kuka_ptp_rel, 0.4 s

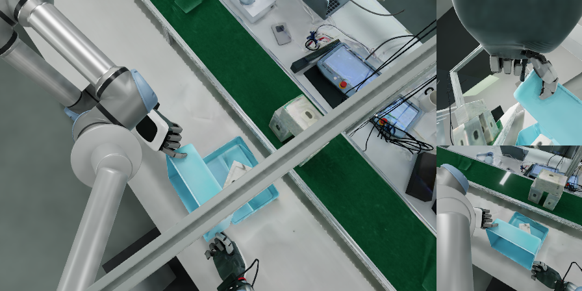R joints 2 -73 129 -227 -81 23, 144 19 189, 4 94 35, -24 35 -91, 62, tips 32 74 197, 38 153 203, 32 113 125, 3 132 142, -23 143 118. L joints -7 -29 -133 -85 94 162, 189 338 328, 25 -75 -61, 34 -53 78, 65, tips -24 74 200, -28 153 205, -19 114 124, -3 124 104, 16 127 84. Camera 152 3 1516, 14 23 -96, 86 -51 0

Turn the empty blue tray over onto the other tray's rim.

R: PTP_REL {A1 1.91, A2 0.05, A3 -0.60, A4 1.12, A5 2.40, A6 -6.68}
R: GRIP(42.1)
L: PTP_REL {A1 -2.25, A2 -1.73, A3 0.50, A4 -0.10, A5 3.64, A6 5.28}
L: GRIP(42.3)
L: SET_index({index_x 0.4, index_y -1.0, index_z -0.4})
